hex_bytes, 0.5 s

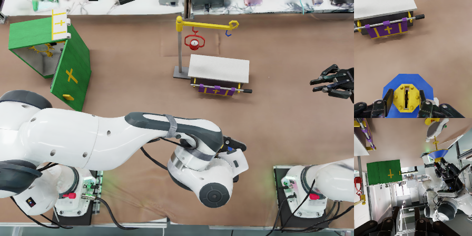R 471 679 345, -97 21 -10, 7 -14 -99, 24. L 148 823 155, 22 84 50, 92 0 -40, 42. Camera 1051, -2 95 32, 100 2 0

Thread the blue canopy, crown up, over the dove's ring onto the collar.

800800800800800800B927F87FA803800800800F9E
